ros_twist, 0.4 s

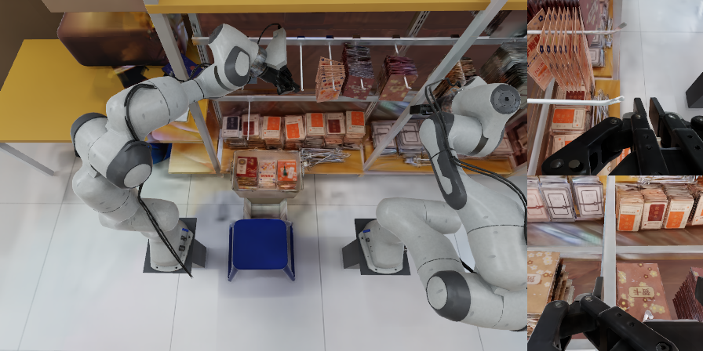R 352 -512 869, 51 1 -86, 1 100 1, 87. L 446 -69 881, 1 -73 -69, -100 -1 0, 11. Camera -244 23 1705, 39 2 -92, 1 -100 -2

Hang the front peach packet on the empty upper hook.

right_twist: {linear: {x: 0.000, y: 0.000, z: 0.000}, angular: {x: 0.00, y: 0.00, z: 0.00}}
right_gripper: {position: 0.088}
left_twist: {linear: {x: 0.105, y: -0.141, z: -0.009}, angular: {x: 0.00, y: 0.00, z: 0.00}}
left_gripper: {position: 0.012}
